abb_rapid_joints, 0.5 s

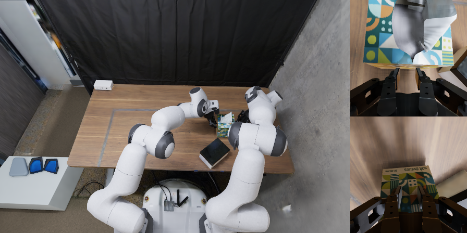R joints -8 37 -19 -95 39 105 6, 590 -402 104, -8 53 -85, -99 6 13, 28. L joints -23 52 -15 -75 -23 130 29, 593 -254 92, -17 -48 -86, -99 6 16, 28. Camera -128 -2 1236, 56 1 -83, 2 -100 0
T_ROB_R: MoveAbsJ [-8.5,37.5,-19.0,-94.7,39.2,105.4,5.8], vmax, fine, tool0;
T_ROB_R: g_MoveTo 28.0;
T_ROB_L: MoveAbsJ [-23.1,52.1,-15.1,-74.7,-23.4,130.3,28.8], vmax, fine, tool0;
T_ROB_L: g_MoveTo 27.9;

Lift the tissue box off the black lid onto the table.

T_ROB_R: MoveAbsJ [-7.9,38.6,-17.4,-96.7,41.3,107.6,4.9], vmax, fine, tool0;
T_ROB_L: MoveAbsJ [-24.0,52.7,-15.5,-73.9,-23.6,132.2,29.0], vmax, fine, tool0;
T_ROB_L: g_MoveTo 28.0;
